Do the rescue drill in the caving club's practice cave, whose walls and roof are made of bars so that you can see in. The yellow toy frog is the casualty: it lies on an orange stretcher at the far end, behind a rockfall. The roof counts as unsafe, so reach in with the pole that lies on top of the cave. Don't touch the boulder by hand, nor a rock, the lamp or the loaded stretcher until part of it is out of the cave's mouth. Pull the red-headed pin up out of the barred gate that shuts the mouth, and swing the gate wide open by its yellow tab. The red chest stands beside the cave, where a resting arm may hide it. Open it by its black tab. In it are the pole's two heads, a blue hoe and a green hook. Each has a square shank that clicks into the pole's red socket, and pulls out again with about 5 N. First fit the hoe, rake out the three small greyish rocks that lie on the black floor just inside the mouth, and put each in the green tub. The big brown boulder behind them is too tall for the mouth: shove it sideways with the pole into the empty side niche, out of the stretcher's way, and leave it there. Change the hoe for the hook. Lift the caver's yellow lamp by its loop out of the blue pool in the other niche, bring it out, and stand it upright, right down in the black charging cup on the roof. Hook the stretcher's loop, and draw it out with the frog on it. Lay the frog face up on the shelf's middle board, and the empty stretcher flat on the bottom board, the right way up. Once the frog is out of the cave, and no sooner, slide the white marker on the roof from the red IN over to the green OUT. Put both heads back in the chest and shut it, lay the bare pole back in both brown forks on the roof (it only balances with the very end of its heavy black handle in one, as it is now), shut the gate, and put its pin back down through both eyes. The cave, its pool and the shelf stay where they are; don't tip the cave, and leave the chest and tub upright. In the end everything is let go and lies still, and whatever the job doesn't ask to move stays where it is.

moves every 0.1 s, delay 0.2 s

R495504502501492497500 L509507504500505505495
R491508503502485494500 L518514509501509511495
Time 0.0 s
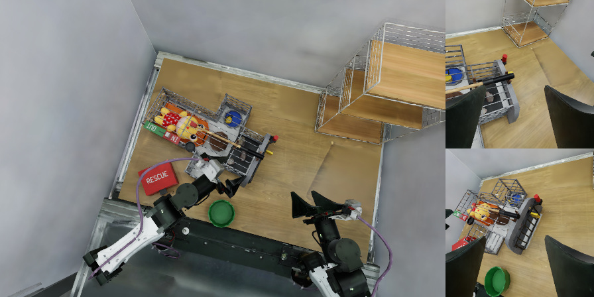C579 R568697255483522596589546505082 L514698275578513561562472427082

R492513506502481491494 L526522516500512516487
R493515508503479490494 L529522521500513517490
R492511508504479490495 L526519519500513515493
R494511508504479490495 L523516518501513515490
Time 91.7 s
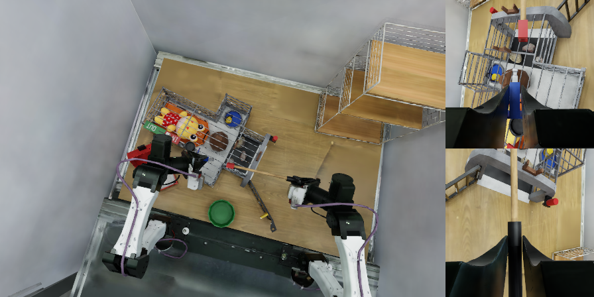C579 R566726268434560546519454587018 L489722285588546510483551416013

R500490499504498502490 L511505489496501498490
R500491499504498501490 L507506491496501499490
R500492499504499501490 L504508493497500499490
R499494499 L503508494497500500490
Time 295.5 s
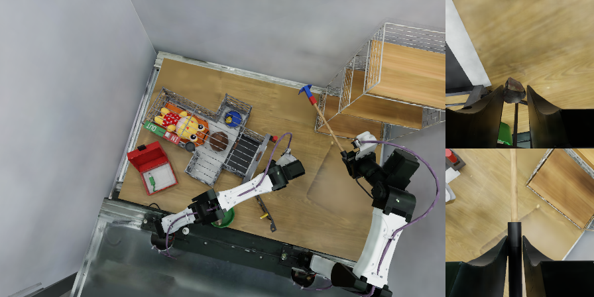C579 R611712286478569569589486542018 L549767268510598518580503440030

L495464493500509499490
L495467489501515497490
L489476483502520496490
L486475480503523494490
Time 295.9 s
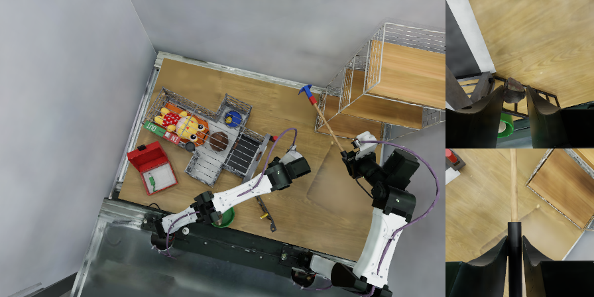C579 R611712286478569569589486542018 L551751269515597520578501437030

L481472475503526492490
L485468474504528488490
L482475473504529489490
L478483471504529491490
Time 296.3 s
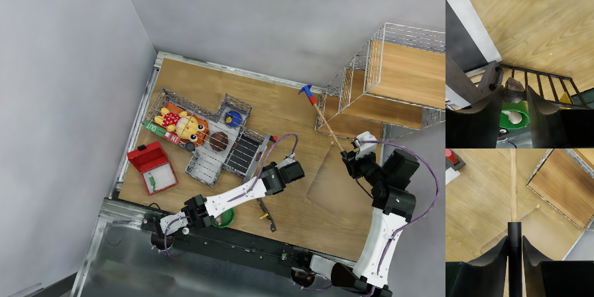C579 R611712286478569569589486542018 L543749264515598516564502423030

L475490471503528491490
L473494471503528491490
L482494478502522491490
L483496480502520492490
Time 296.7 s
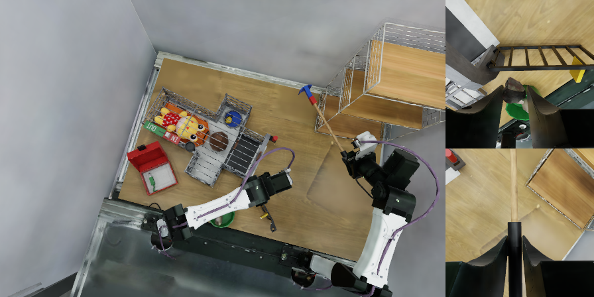C579 R611712286478569569589486542018 L532746256522597512543501410030

L482500479502519492490
L477506478502518494490
L472506475501518494490
L474504476501518493490
